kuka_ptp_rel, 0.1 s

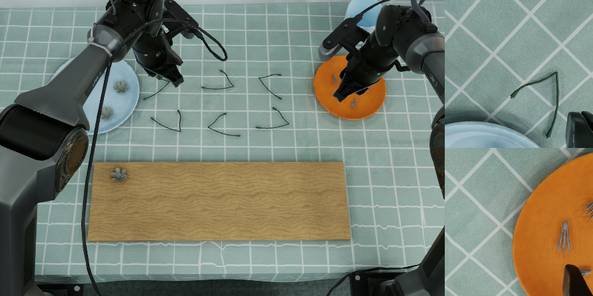R joints 4 116 -80 5 55 -49, 397 -262 67, 10 9 -99, 69 -72 0, 14. L joints -23 131 -109 -2 69 25, 433 98 70, 5 -6 -100, -77 -63 0, 0. Camera -2 10 847, 34 -3 -94, -3 -100 2

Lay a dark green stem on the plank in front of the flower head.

R: GRIP(15.0)
L: PTP_REL {A1 0.02, A2 -0.01, A3 0.37, A4 -0.04, A5 -0.40, A6 0.05}
